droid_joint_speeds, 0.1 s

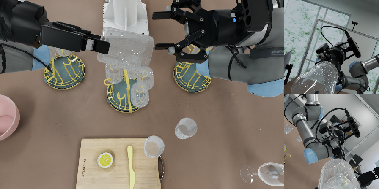R joints 62 -41 78 5 134 -7, 596 -52 525, 13 95 -27, 74 9 67, 66. L joints -58 -140 -71 -209 -125 -65, 565 52 528, 3 -100 -1, -94 -4 33, 63. Camera 834 -16 815, -40 9 -91, 7 100 7

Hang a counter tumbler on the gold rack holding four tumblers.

[0.04, -0.05, 0.53, -1.36, 0.04, -0.64, 0.70, -0.02, -0.04, 0.05, -0.07, -0.02, -0.73, 0.14]
